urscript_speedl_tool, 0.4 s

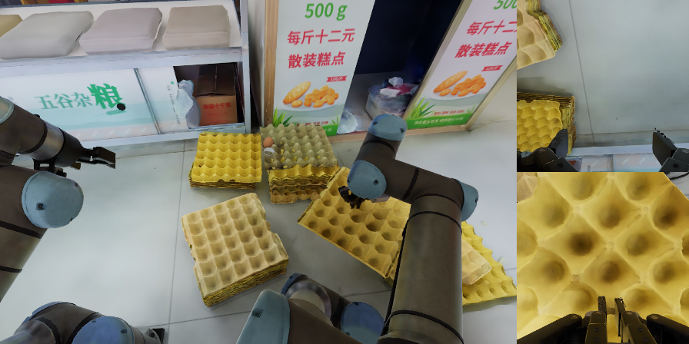R 303 659 459, 4 100 3, -99 5 -11, 12. L -434 492 468, -1 88 47, -100 1 -5, 87. Camera 920, 0 74 67, 100 0 0

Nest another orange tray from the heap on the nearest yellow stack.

speedl(in_tool([-0.053, 0.273, 0.001, -0.08, 0.01, -0.90]), a=5) # right
rq_move(255) # right
speedl(in_tool([0.000, 0.000, 0.000, 0.00, 0.00, 0.00]), a=5) # left
rq_move(1) # left
